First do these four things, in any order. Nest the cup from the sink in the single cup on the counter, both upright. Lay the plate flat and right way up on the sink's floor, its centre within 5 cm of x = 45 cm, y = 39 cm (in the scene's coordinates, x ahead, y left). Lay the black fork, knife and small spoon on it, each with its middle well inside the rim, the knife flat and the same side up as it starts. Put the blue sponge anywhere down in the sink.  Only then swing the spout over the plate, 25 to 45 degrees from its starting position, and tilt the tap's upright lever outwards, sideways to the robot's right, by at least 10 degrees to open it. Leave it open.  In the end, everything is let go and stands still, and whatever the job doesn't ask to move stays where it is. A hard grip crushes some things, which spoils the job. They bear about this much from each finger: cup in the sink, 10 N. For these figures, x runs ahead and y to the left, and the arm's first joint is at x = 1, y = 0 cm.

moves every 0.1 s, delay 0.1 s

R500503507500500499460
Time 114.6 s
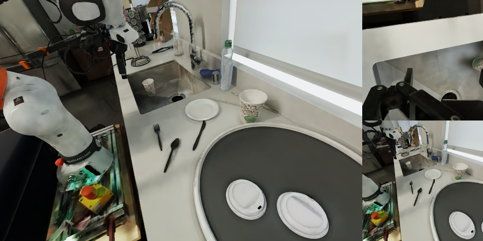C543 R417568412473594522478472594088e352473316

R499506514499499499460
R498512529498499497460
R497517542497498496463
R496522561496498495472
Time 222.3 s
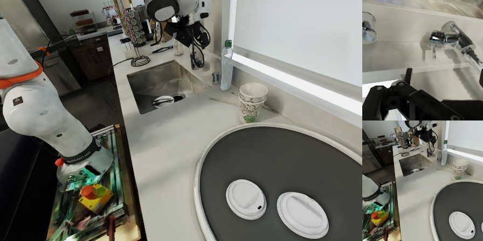C543 R506560451517579559436463568088e404470352

hold
hold
hold
hold
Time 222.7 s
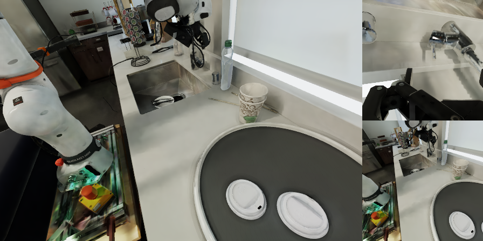C543 R506560451517579559436463568088e404470352

hold
hold
hold
hold
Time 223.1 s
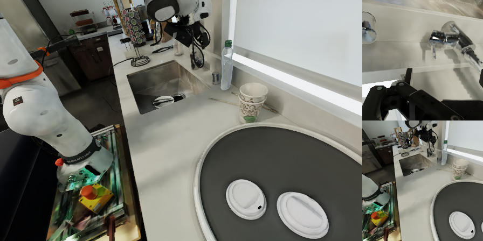C543 R506560451517579559436463568088e404470352

done
